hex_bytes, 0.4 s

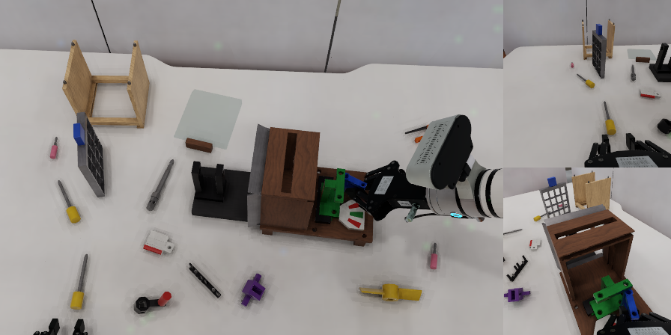R 154 720 333, -61 71 35, 50 0 87, 9. L -250 740 134, 2 58 81, 100 0 -2, 29. Camera 776, 0 89 46, 100 0 0

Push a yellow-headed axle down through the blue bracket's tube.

8377D983C800800800FFF80080080080080080083A
